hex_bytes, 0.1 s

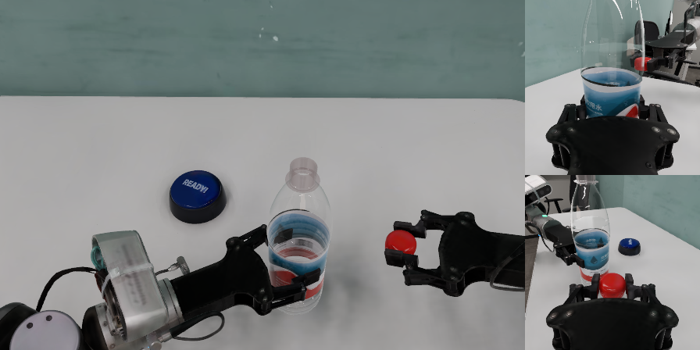R 137 435 300, -87 29 40, 41 0 91, 31. L 17 463 306, 89 7 45, 45 0 -89, 55. Camera 583, -2 73 68, 100 3 0

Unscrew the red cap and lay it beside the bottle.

7387EC82D7D480B817FFF7B280980981F7F47F2C88
